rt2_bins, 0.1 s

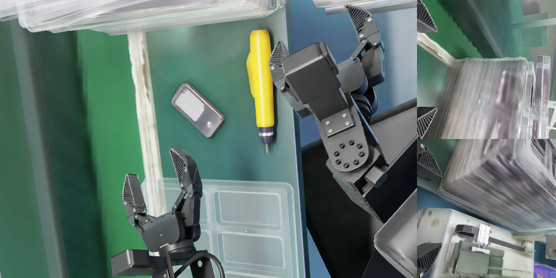R 332 -133 208, 74 12 -67, 3 -99 -15, 91. L 263 208 199, 94 8 -34, 9 -100 3, 101. Camera 246 -296 898, 1 49 -87, -40 -80 -45

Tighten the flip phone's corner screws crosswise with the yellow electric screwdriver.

0 124 138 122 131 140 126 51 127 127 120 128 131 134 33
